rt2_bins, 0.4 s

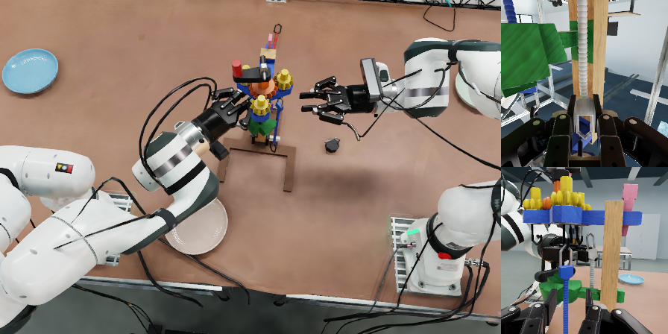R 262 -89 330, -15 99 -1, 99 15 -1, 36. L 262 50 356, 74 -67 2, 67 74 1, 21. Camera -283 21 1153, 39 2 -92, 8 -100 1

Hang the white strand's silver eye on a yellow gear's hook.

0 128 128 128 128 128 128 152 128 128 128 128 128 128 255
